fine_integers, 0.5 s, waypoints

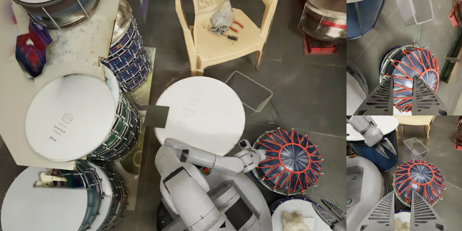R 460 -180 113, 14 60 -79, 98 -21 1, 41. L 444 137 -27, 50 -11 -86, 85 -13 51, 50. Base. Camera 22 225 1204, 12 31 -94, 82 -57 -8
46042,-17956,11257,-20582,-16613,-7153,4141,44369,13740,-2683,20360,17373,4428,4956,0,0,0

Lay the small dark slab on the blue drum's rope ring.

46042,-17956,11257,-20584,-16614,-7144,4294,36106,22289,10546,14777,17872,4368,5058,-2,2,4
